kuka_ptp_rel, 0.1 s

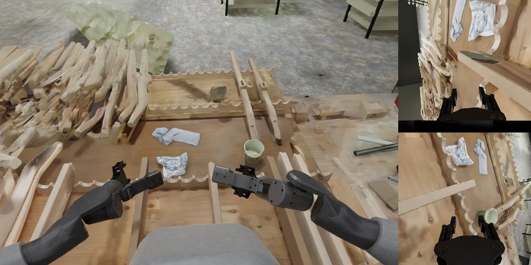R joints 66 57 -64 -125 20 62 24, 487 -117 142, 72 29 -63, 69 -26 67, 48. L joints -62 62 68 -120 -1 63 -22, 545 238 120, 86 2 -51, -50 -20 -85, 47. Camera -45 20 790, 76 -3 -65, -4 -100 0

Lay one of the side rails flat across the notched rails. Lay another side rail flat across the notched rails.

R: PTP_REL {A1 6.87, A2 -1.15, A3 -6.38, A4 0.12, A5 -5.22, A6 -1.76, A7 6.62}
R: GRIP(41.5)
L: PTP_REL {A1 -6.65, A2 -0.53, A3 6.50, A4 0.06, A5 6.14, A6 -2.40, A7 -8.28}
L: GRIP(40.5)
